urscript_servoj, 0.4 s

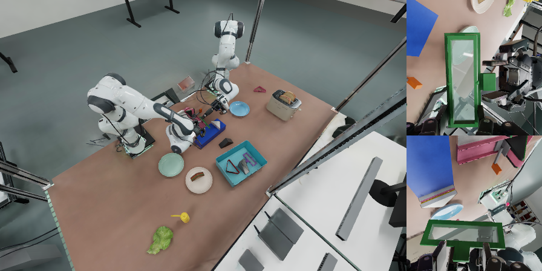R joints -26 6 58 -137 80 119 76, 334 -77 254, -31 88 -37, -86 -9 50, 46. L joints -60 4 10 -137 -114 132 19, 288 -32 253, -10 -93 -35, 52 -35 78, 36. Camera 871 -572 1204, -40 38 -83, 68 73 0
servoj([-0.4569, 0.1105, 1.0089, -2.3902, 1.3945, 2.0811, 1.3293]) # right
rq_move(115) # right
servoj([-1.0526, 0.0690, 0.1790, -2.3878, -1.9955, 2.2952, 0.3297]) # left
rq_move(145) # left

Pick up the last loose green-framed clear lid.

servoj([-0.4390, 0.1925, 1.0089, -2.3624, 1.4339, 2.1108, 1.3007]) # right
rq_move(254) # left
